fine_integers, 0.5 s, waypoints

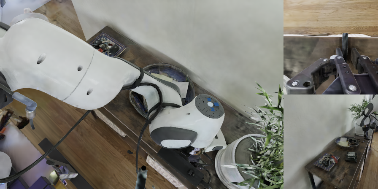R 470 -502 16, -19 -17 -97, 0 99 -17, 21. Camera 307 -437 728, 35 29 -89, 65 -76 1
46963,-50229,1635,-281,-29425,2512,2135

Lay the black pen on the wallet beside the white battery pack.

47086,-50367,1634,-271,-29435,2546,1898
